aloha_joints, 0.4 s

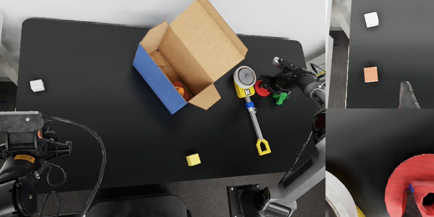R joints -24 130 -85 -2 37 4, 422 -500 19, 21 -10 -97, -45 -89 -1, 36. L joints 11 58 -49 -10 53 14, 259 317 269, 57 -3 -82, -6 -100 0, 38. Camera 163 197 850, 22 -27 -94, -12 -96 25
[0.189, 1.007, -0.861, -0.167, 0.921, 0.252, 0.38, -0.414, 2.261, -1.491, -0.040, 0.648, 0.073, 0.36]

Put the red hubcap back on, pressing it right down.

[0.189, 1.007, -0.861, -0.167, 0.921, 0.252, 0.38, -0.410, 2.167, -1.537, -0.037, 0.782, 0.063, 0.00]
